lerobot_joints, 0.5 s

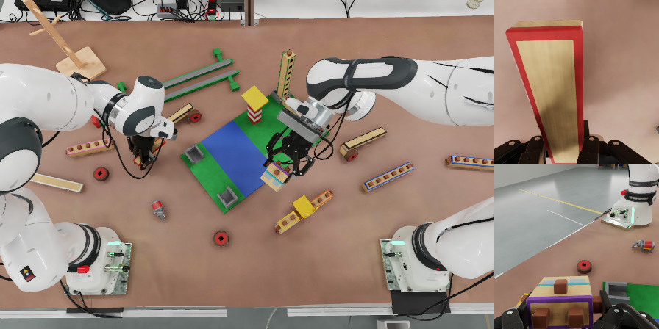R joints 32 7 9 -133 63 109 -131, 197 -63 209, -65 56 -51, 68 73 -7, 75. L joints -55 11 26 -146 4 127 15, 293 407 46, -37 33 -87, -70 -72 3, 32. Camera -87 15 1036, 35 1 -94, -1 -100 -1
{"right_j1.pos": 32.4, "right_j2.pos": 6.6, "right_j3.pos": 9.5, "right_j4.pos": -133.0, "right_j5.pos": 62.7, "right_j6.pos": 108.9, "right_j7.pos": -131.3, "right_grip.pos": 86, "left_j1.pos": -54.7, "left_j2.pos": 11.3, "left_j3.pos": 25.9, "left_j4.pos": -145.7, "left_j5.pos": 3.8, "left_j6.pos": 126.9, "left_j7.pos": 14.7, "left_grip.pos": 37}

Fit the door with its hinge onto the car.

{"right_j1.pos": 32.4, "right_j2.pos": 6.6, "right_j3.pos": 9.5, "right_j4.pos": -133.0, "right_j5.pos": 62.7, "right_j6.pos": 108.9, "right_j7.pos": -131.3, "right_grip.pos": 41, "left_j1.pos": -55.3, "left_j2.pos": 10.6, "left_j3.pos": 26.7, "left_j4.pos": -146.1, "left_j5.pos": 6.0, "left_j6.pos": 126.8, "left_j7.pos": 13.5, "left_grip.pos": 1}
